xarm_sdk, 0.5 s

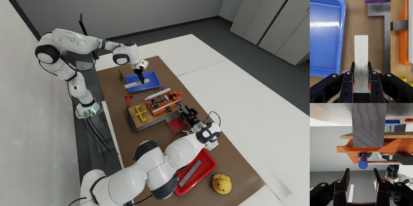R 692 -104 142, -2 100 2, -100 -2 1, 47. L 489 239 214, 16 -2 -99, -3 -100 2, 25. Camera 245 -528 951, 26 55 -79, 90 -43 0
right.set_servo_cartesian([692.2, -104.2, 142.5, 42.7, 88.7, 134.0])
right.set_gripper_position(452)
left.set_servo_cartesian([488.7, 239.3, 213.9, 178.9, -9.1, -1.8])
left.set_gripper_position(240)

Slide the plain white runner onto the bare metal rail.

right.set_servo_cartesian([646.8, -121.6, 141.7, 48.7, 89.2, 141.7])
right.set_gripper_position(447)
left.set_servo_cartesian([458.6, 172.7, 219.0, 180.4, -10.2, 0.1])
left.set_gripper_position(0)
